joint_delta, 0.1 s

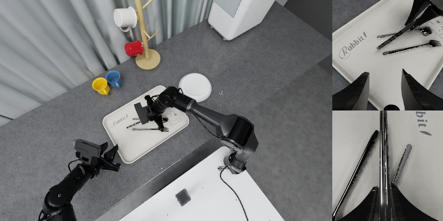R joints 25 107 -95 21 61 -64, 393 -60 59, 18 43 -88, 98 -16 12, 11. L joints -6 83 -72 -49 57 60, 338 130 162, 41 -61 -68, -78 -62 9, 38. Camera 155 -4 760, 29 -20 -93, -56 -83 0

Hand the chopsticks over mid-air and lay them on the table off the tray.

R534486457512501429489 L444496476592480524501
